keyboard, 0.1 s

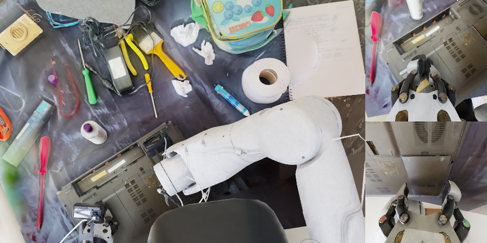R 3 1230 64, 2 100 0, 85 -1 52, 88. L -209 1227 -18, 2 63 78, 100 0 -3, 0. Camera 1286, 0 99 17, 100 0 0

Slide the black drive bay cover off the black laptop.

R> d1 f2
